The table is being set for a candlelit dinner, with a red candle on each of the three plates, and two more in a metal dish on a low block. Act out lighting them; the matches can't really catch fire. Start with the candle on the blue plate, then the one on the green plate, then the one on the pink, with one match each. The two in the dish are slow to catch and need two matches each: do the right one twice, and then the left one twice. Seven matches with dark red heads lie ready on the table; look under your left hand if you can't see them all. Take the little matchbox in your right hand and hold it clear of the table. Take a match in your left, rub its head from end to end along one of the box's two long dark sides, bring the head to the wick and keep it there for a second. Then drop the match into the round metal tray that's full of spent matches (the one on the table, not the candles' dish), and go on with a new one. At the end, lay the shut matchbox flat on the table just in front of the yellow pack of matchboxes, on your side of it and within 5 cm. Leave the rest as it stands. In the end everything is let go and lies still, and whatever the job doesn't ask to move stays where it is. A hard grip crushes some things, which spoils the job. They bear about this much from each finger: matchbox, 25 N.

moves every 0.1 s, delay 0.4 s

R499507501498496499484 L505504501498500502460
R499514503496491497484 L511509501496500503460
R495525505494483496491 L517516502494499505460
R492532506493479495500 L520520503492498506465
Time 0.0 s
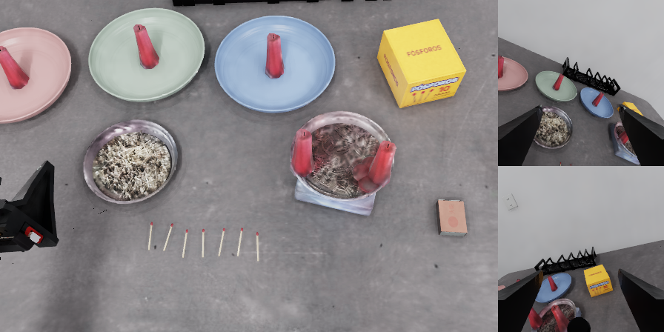C563 R567609309486500599594530513088 L434616310525516596586450486088

R490534506493477493500 L521523504491497507477
R490533506495477492500 L522521505493497507491
R493534506496477491500 L523521505493497506500
R494534506497478491500 L524520504493497506500
R495533506498478490500 L525519504493498505500
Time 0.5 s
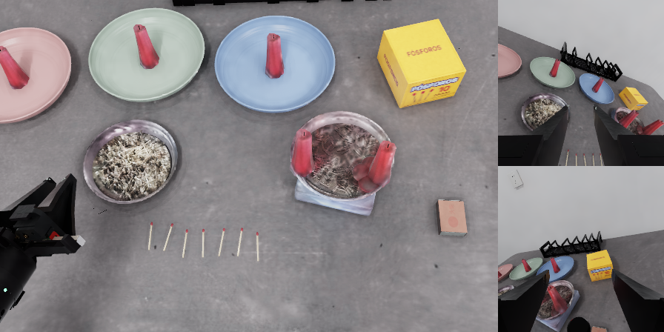C563 R567620311470511595592528526073 L443623310527528592589456487026

R496531506499478489500 L525517505494498504500
R497530505499478489500 L526517505494498504500
R496531504499479490500 L527517505493498505500
R496527503499478490500 L527518505493499505500
R496523502500478490500 L527518504493499504500
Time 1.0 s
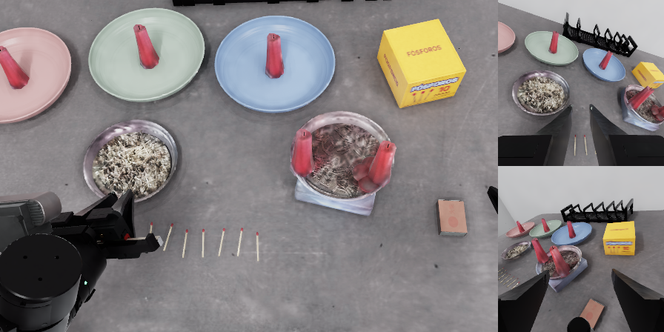C563 R565638315442527577582522553073 L456635311522545587594466493021

R496519500500479490500 L527520504493499504500
R497518498499479490500 L528520504493499505500
R497515497499479490500 L527520504493499505500
R497513496499479490500 L525520504492499506500
R497511496499480491500 L521520502491499506500
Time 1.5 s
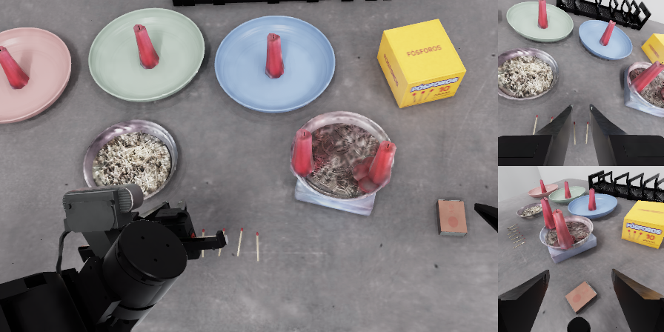C563 R564651318426540553562513577073 L470647312517559579597475497021

R498511496499480491500 L518519501491500506500
R498510495499480491500 L514516500491501506500
R498510494499480491500 L511514500490501507500
R498510494499483493500 L508513499490500507500
R499510494499486495500 L505513499490500507500
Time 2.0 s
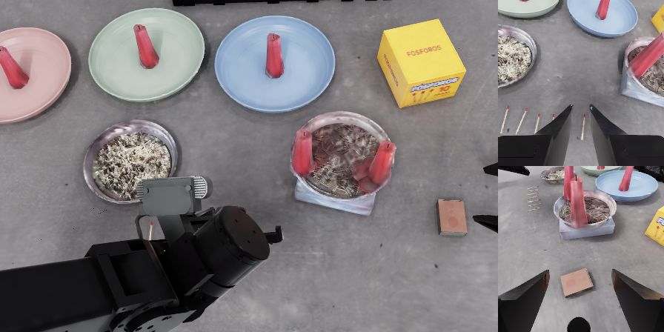C563 R564658318421554528536504593073 L482656314511570570599484500021

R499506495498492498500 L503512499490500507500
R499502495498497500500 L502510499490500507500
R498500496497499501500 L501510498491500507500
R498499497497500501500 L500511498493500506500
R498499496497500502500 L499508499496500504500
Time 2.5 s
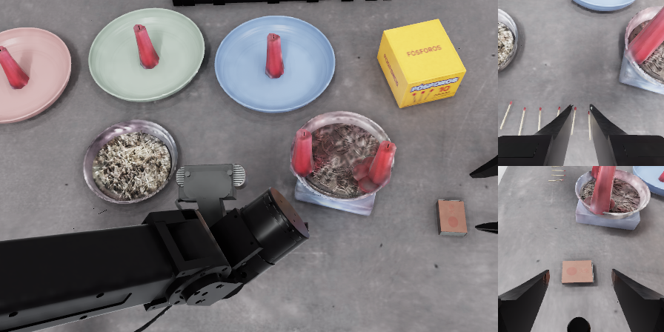C563 R564663318424565508509498600073 L488662314506581558600493500021

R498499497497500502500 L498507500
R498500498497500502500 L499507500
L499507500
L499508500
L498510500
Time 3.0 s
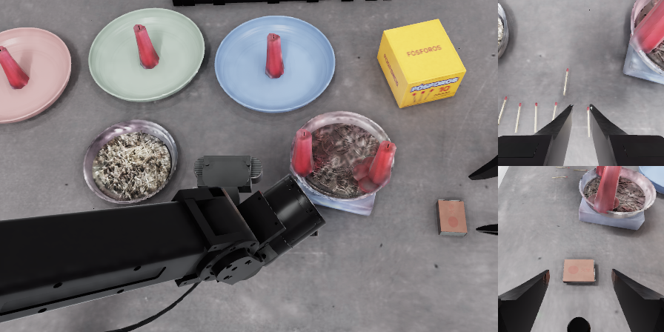C563 R564663317425565506507499600073 L489666314500587550600499500021

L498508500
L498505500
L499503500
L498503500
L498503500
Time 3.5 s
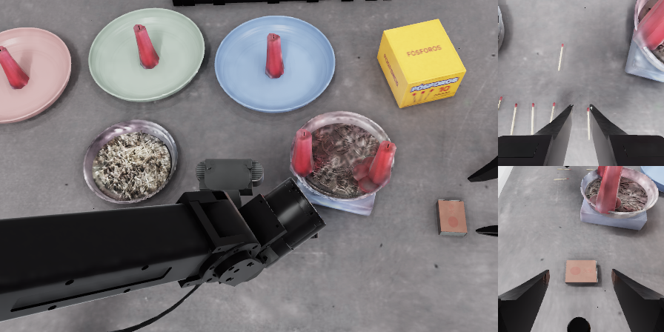C563 R564663317424565505507501600073 L489668314500587549600500500021

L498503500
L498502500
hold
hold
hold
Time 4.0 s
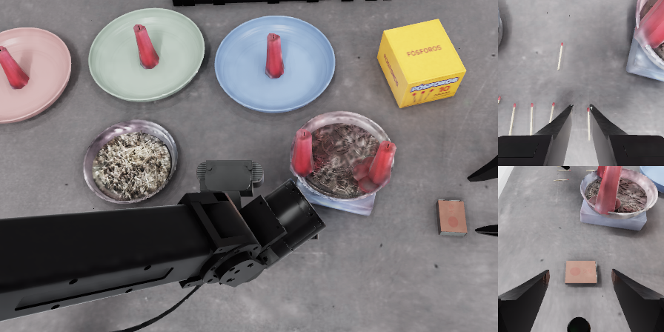C563 R564663317424564505507501600073 L489669314500587549600500500021

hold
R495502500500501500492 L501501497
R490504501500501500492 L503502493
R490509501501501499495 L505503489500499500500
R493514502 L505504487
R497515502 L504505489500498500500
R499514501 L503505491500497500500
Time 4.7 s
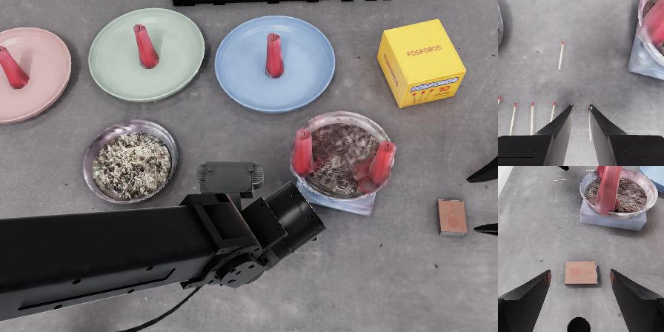C563 R563663317424564505508501600068 L489670313499587549600501500021

R500512500 L502506493
R500512500 L501507494
R500510501 L501507497
R500509501 L501507499
R500508500 L501506499
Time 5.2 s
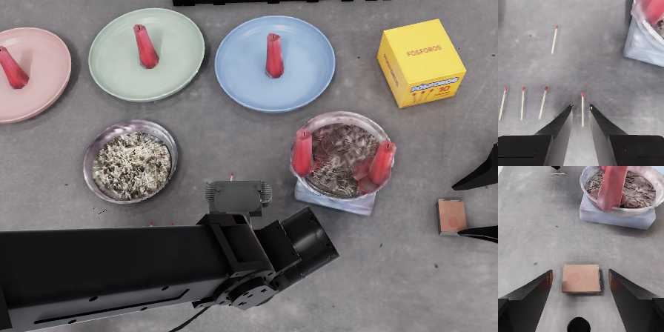C563 R560669317424565506508500600065 L492672309499587550600500502021

R500508499 L501506499
R500508500 L501506500
R500507500 L501505500
R500505500 L500505499
R500502499 L499505497
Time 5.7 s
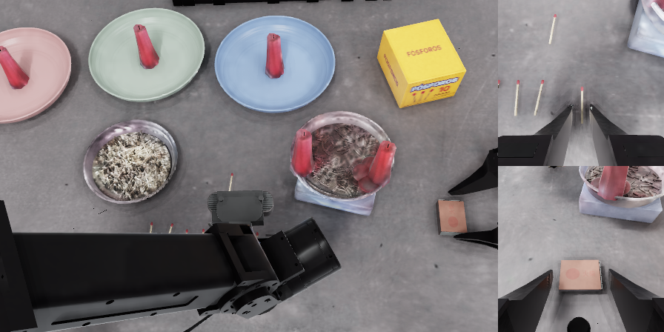C563 R560673317424565506508500600065 L492675307498587549600501503021

R500501499 L499504497
L499504497
L499504496
L499505496
L499504497
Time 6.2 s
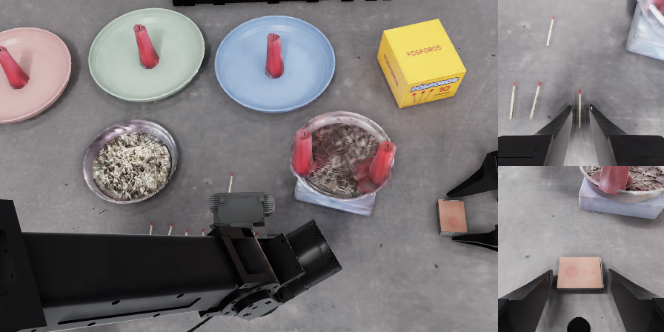C563 R560675317424565506508500600065 L492676308498586551600500503021

L499504497
R500500500500500500494 L499504496497500501494
R500500500500500500494 L499504496497500501494
R500500500500500500488 L498504496497500501490
R500500500500500500488 L497504497498500501491
R500500500500500500488 L497504496498500501493
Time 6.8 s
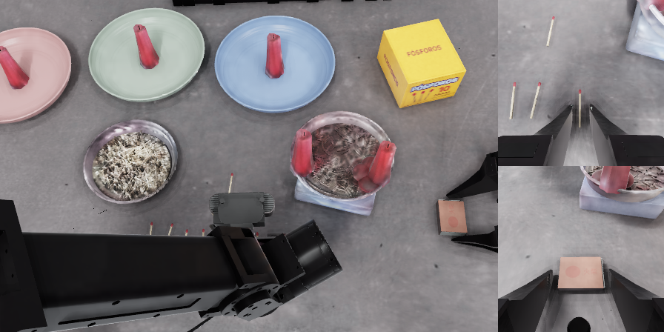C563 R560675317424565506508500600064 L492676308498586552600500503020

R500500500500500500488 L498504496498500501495
R500500500500500500488 L497504496
R500500500500500500494 L497504496
R500500500500500500494 L498504496
R500500500500500500494 L498504496
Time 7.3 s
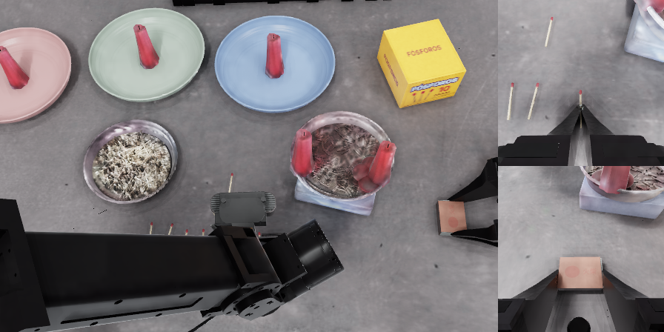C563 R560675317424565506508500600049 L493676308499585552600499504002

R500495500500499500504 L497499496497503501500
R500491500500497500500 L498495496497506501500
R499482500500495500500 L498487496497510501500
R498477498500493500500 L501479498499512500500
R491473495499492500500 L504474499502513499500
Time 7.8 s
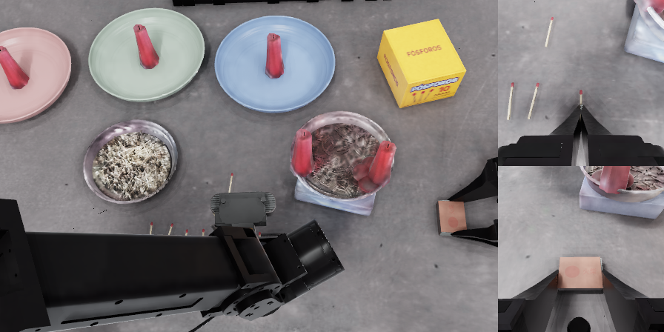C563 R560675317424565506508500600048 L493676308499586552600499504001

R485472491499491499500 L505474498502513499500
R478473489499492499500 L505476494501513500500
R476476488499492499500 L507476491501513500500
R473480488498493499500 L508476489502513499500
R472481488499494499500 L509476489502513499500
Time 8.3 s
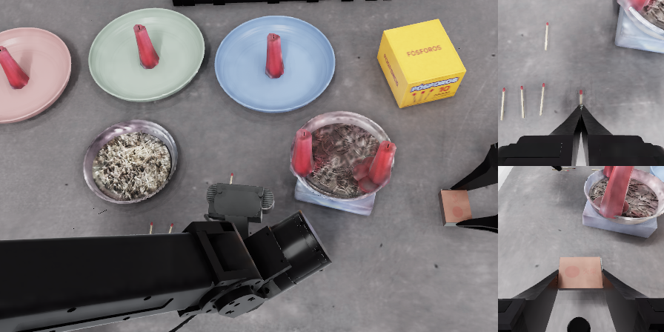C563 R558665317423564501501499600048 L492670306505588548599501489001

R470482489499494500500 L509477489502513499500
R470483488499494500500 L509478488502513499500
R470484489498494500500 L510476488502513498500
R470484490499494500500 L510476488502512498500
R474487492499495500500 L510477488502512498500
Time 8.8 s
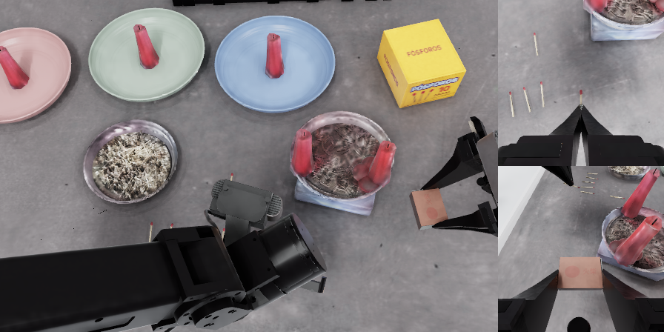C563 R545654312425565491488499599048 L494662301513588545595501470001

R477489493500495500500 L511477488501513498500
R481492495500494500500 L512478489501513498500
R484494497501494500500 L512479491502513498500
R486497497501494500500 L512482493502513498500
R488498497500494500500 L512483495502513497500
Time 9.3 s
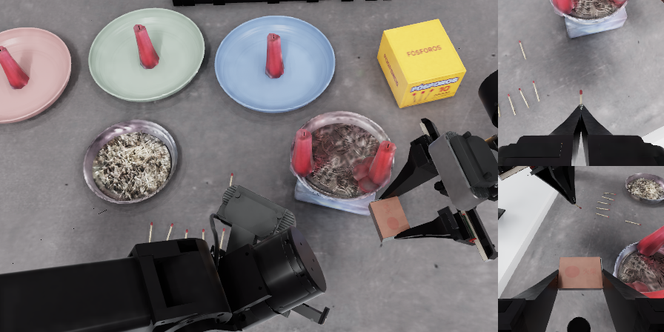C563 R531648306426565482477501597048 L496654294522588542588501452001

R490499497500493500500 L512486498502513497500
R491499498501493500500 L513487500502513497500
R492500498501494500500 L514488503502511497500
R492500498501495500500 L515488504502509497500
R492501498501496500500 L514491505502506497500
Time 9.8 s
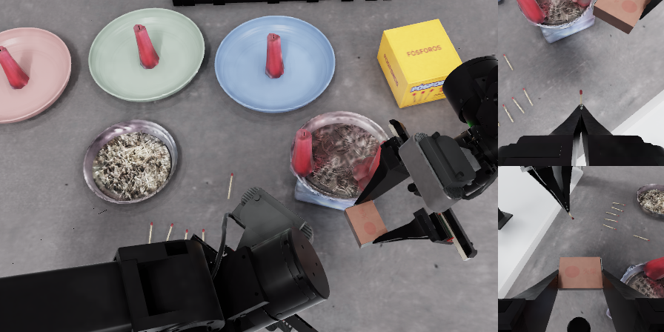C563 R524646304428565475467501595048 L500649290529589536577501436001

R492501498 L514492505502503497500
R494500500 L511491505502501496500
R495501500 L511491505502500496500
R494501500 L512491506502500496500
R494501500 L512491505502500497500
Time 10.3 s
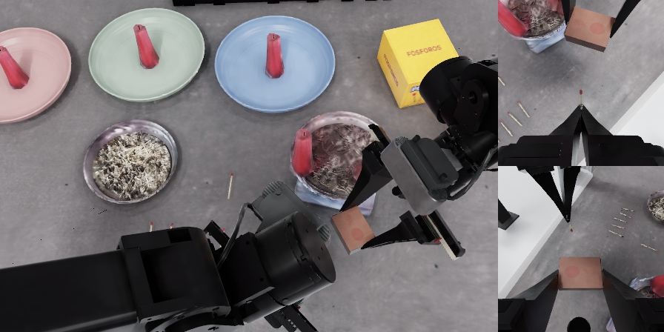C563 R520647303430565469460501592048 L504648290533589531567501426001

R497500500 L509491504502501497500
R499500500 L506492503502501497500
L505492502502500497500
L505492502502500497500
L505492503502500497500
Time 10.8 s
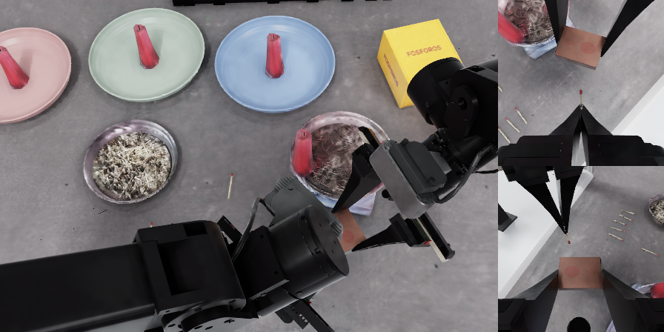C563 R518647302431565469460501592048 L506648291534589531567501426001

L505493502502500497500
L503494502
L501497501
L500498501
hold
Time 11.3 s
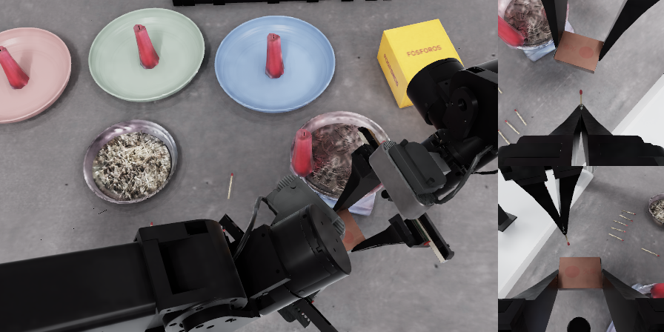C563 R518647302430565469460501592048 L507647291535588532567500426001

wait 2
L503500500
L506501501
L508501501
L508502501
L508502501
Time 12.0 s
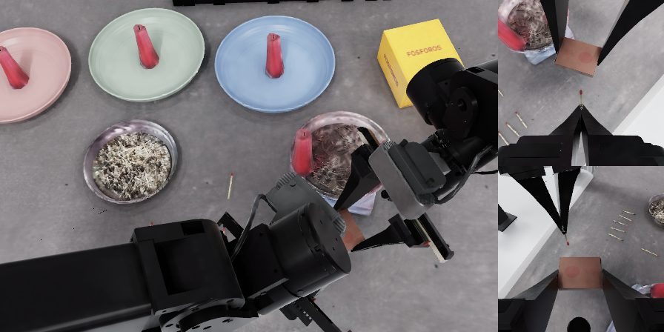C563 R518647302430565469460501592048 L508646291536587533567500426001

L508503500
L508503501
L508502502
L505502503
L503502502
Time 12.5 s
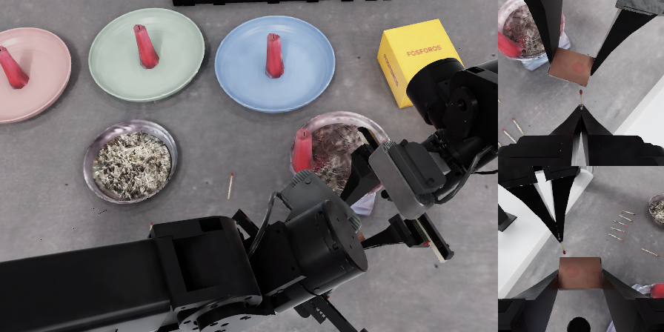C563 R518647302430565469460501592048 L511645292537587533566500425001

L500501507
L498501511
L496500515
L496500516
L495500517
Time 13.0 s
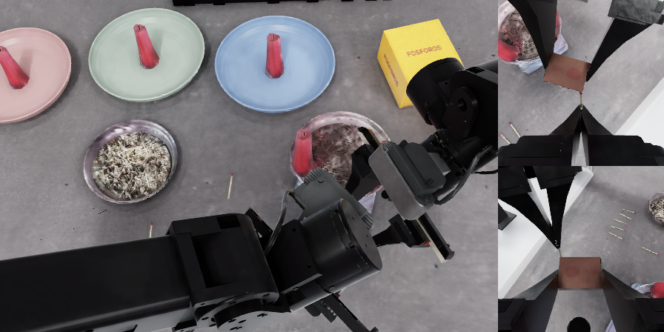C563 R518648302431566469460500592048 L513646293536587533566501425001

L495500517
L496500517
L496499516
L493499516
L489499515
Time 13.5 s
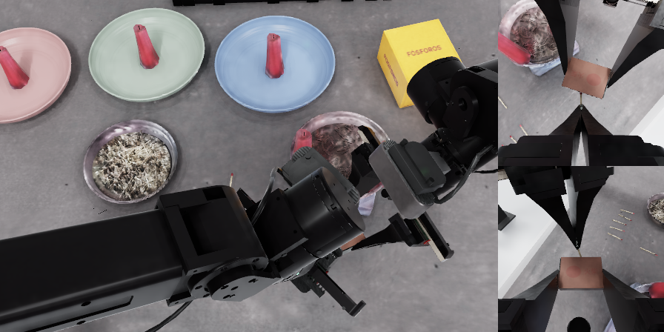C563 R518647303431565470460500592048 L511646299535588532567500426001

L486496521
R501502502 L483495525499500500500
R501502502 L486492530
R501502502 L490490530498500500500
R501502501 L491495531
